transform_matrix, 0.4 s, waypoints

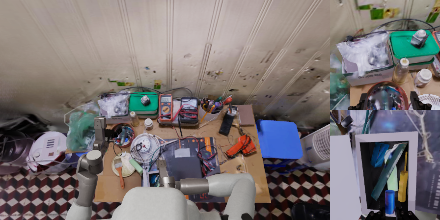R 164 5 75, 3 20 -98, 2 -98 -20, 15. L 472 223 273, 81 -15 -56, -16 -99 2, 70. Camera 55 -35 1292, 44 -2 -90, -6 -100 -1
right matrix: 0.999 0.021 0.031 0.164 0.015 -0.980 0.197 0.005 0.035 -0.196 -0.980 0.075; gripper: 0.015
left matrix: 0.558 -0.164 0.813 0.472 -0.075 -0.986 -0.148 0.223 0.826 0.022 -0.563 0.273; gripper: 0.070

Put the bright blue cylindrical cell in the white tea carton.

right matrix: 0.999 0.022 0.028 0.163 0.016 -0.981 0.196 0.005 0.032 -0.195 -0.980 0.050; gripper: 0.010
